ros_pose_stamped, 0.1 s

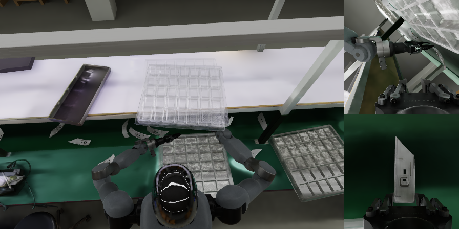R 664 -364 32, 64 -5 -76, -7 -100 0, 42. L 558 -67 146, 30 -96 0, 64 20 -75, 29. Camera -137 3 1429, 56 -2 -83, -6 -100 -2
right_pose: {position: {x: 0.6636, y: -0.3642, z: 0.0316}, orientation: {x: 0.938, y: -0.035, z: 0.344, w: 0.014}}
right_gripper: {position: 0.0425}
left_pose: {position: {x: 0.5584, y: -0.0674, z: 0.1461}, orientation: {x: 0.151, y: 0.692, z: -0.615, w: 0.348}}
left_gripper: {position: 0.0294}

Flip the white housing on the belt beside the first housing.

right_pose: {position: {x: 0.6535, y: -0.3530, z: 0.0698}, orientation: {x: 0.911, y: -0.024, z: 0.411, w: 0.008}}
right_gripper: {position: 0.0265}
left_pose: {position: {x: 0.5586, y: -0.0672, z: 0.1461}, orientation: {x: 0.151, y: 0.692, z: -0.615, w: 0.348}}
left_gripper: {position: 0.0304}
